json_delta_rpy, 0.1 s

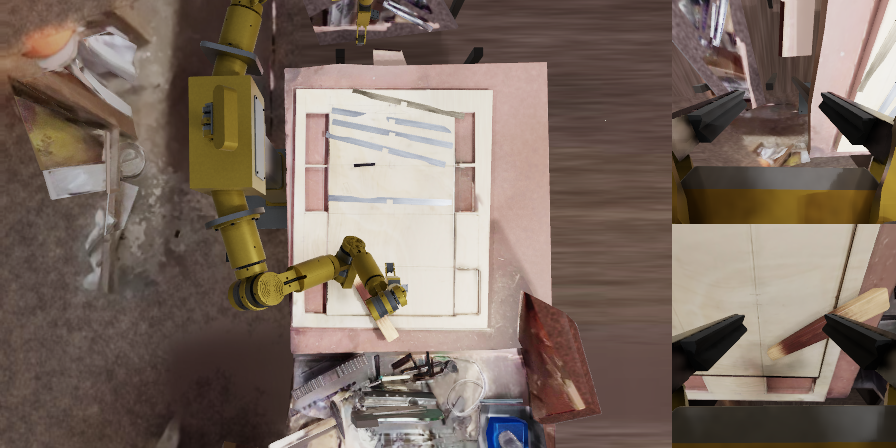R 425 -462 128, -1 0 -100, 0 -100 0, 91. L 348 446 118, -5 -3 -100, -7 -100 3, 91. Camera 278 -312 2025, -2 4 -100, 100 -2 -2

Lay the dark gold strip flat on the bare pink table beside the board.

{"left": {"position": {"x": 6.6, "y": -24.9, "z": -3.1}, "rotation": {"roll": -0.8, "pitch": 0.6, "yaw": -1.6}}}
